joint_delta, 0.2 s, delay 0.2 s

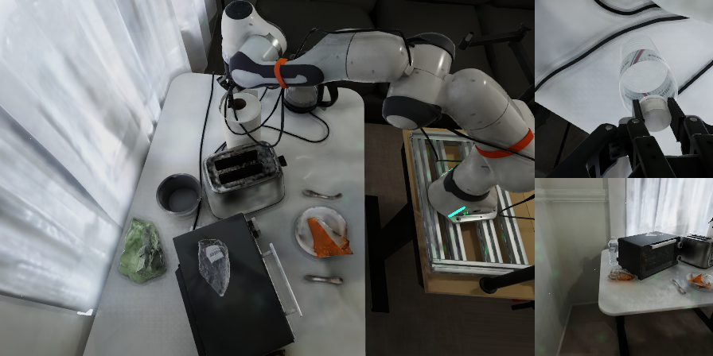R joints -3 51 -26 -65 17 120 23, 747 -286 190, 10 -12 -99, 77 64 0, 27. Camera 597 503 1099, 2 -45 -89, -100 -7 1

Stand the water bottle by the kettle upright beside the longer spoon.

R500484495517495467502473
